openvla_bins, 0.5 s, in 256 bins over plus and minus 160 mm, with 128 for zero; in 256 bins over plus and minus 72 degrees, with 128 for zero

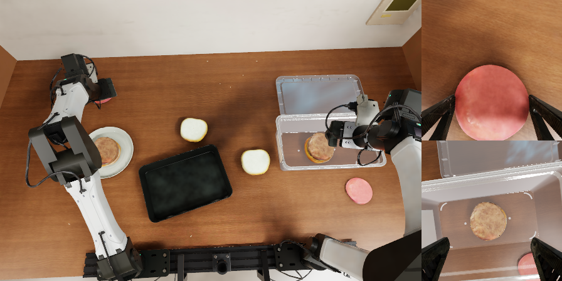R 379 -14 683, -1 -5 100, 99 10 1, 92. L -416 -179 904, -17 -13 98, 94 -31 12, 83. Camera 789, -1 -37 -93

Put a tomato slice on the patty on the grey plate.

149 157 119 125 131 192 255 156 211 57 127 128 126 218
